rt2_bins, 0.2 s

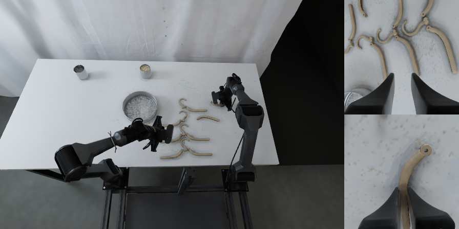R 441 -277 20, 0 1 -100, 98 21 0, 12. L 182 70 143, 29 -37 -88, -92 13 -36, 22. Camera -165 25 1021, 47 0 -89, 3 -100 1

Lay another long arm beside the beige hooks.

0 111 158 140 129 126 118 255 128 128 128 128 128 128 198
